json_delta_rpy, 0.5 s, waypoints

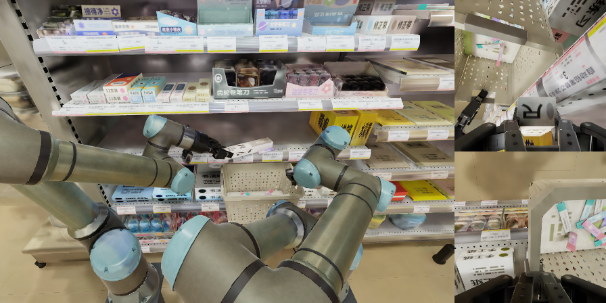R 300 -279 730, 40 11 -91, 1 99 12, 4. L 364 -11 842, 30 -78 -55, 93 36 0, 37. Camera -329 15 1316, 83 -3 -56, -4 -100 -1

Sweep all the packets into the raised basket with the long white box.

{"right": {"position": {"x": 0.1, "y": -7.7, "z": 0.6}, "rotation": {"roll": -0.1, "pitch": -0.1, "yaw": 0.1}, "grip": 0.01}, "left": {"position": {"x": -6.0, "y": -1.7, "z": 0.8}, "rotation": {"roll": 0.0, "pitch": 0.0, "yaw": -2.9}, "grip": 0.00}}
